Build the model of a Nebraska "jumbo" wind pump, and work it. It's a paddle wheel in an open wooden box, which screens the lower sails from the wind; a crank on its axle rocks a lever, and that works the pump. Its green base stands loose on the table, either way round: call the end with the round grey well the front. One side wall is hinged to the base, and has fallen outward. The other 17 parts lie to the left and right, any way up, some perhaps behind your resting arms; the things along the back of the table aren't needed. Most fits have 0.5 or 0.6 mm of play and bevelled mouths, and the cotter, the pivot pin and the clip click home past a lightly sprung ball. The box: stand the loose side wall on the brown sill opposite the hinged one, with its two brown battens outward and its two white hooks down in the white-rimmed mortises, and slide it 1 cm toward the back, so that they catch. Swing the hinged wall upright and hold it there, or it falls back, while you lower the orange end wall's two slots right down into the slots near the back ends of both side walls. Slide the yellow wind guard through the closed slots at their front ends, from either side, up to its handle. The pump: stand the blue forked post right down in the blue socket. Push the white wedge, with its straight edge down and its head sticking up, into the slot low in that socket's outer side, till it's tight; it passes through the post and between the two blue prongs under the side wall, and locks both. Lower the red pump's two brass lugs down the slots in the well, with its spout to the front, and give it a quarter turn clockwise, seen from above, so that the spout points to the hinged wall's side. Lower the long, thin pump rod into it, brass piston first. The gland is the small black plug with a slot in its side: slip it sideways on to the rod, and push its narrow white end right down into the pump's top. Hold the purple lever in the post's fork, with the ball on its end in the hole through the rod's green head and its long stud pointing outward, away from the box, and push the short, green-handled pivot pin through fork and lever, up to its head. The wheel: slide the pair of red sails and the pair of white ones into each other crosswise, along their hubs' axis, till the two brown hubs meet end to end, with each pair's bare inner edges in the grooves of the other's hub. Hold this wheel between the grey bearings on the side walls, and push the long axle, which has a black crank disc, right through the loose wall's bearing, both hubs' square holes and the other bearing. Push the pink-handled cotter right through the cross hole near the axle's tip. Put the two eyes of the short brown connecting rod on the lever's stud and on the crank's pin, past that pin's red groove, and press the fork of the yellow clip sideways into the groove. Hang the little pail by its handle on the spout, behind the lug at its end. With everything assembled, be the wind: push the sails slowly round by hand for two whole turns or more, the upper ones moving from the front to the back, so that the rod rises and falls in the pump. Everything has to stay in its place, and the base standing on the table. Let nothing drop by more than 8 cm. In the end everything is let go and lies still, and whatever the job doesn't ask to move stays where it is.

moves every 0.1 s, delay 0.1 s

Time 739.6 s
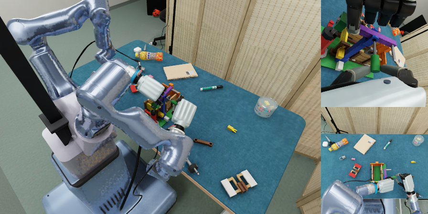C548 R513651396472544585548429552015e505615311 L491653401528593523574494433013e445558412

hold
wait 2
R498500501
R496500503
R495500503
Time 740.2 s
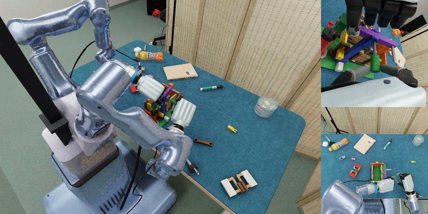C548 R512651397472544585548429552015e505615311 L491653401528593523574494433013e445558412

R495500503
R497500502
R498499501
R500499501
